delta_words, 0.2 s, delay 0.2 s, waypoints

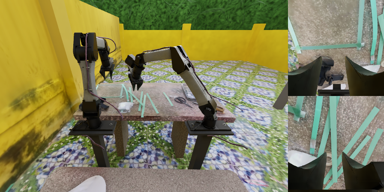R -64 383 821, -24 89 39, 89 4 46, 30. L -279 319 890, 1 95 32, 100 -1 -1, 46. Camera 469, 0 48 88, 100 0 0

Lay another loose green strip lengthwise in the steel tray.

R left 4 down 14 near 2 tipnear 1 tipright 2 open 1 L right 0 tipaway 0 close 1
